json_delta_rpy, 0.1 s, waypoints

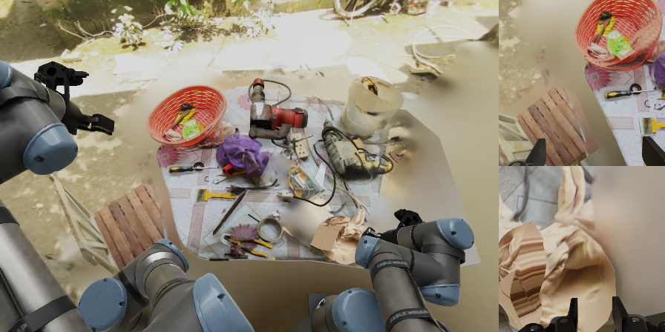R 216 -412 62, 19 33 -93, -50 -78 -38, 35. L 370 366 417, 45 -1 -89, 1 -100 1, 87. Camera -105 -34 973, 57 0 -82, 3 -100 1

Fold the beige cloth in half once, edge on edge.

{"right": {"position": {"x": -0.4, "y": -1.4, "z": -20.1}, "rotation": {"roll": -7.1, "pitch": 3.3, "yaw": -1.9}}}
